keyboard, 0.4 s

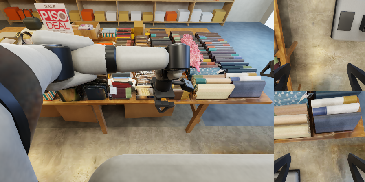R 584 358 442, 3 82 58, 100 0 -6, 89. L 98 432 345, 0 100 0, 7 0 -100, 89. Base. Camera 625, 1 73 68, 100 -1 0

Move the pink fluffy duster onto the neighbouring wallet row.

L> x1 B 17 11 0.0
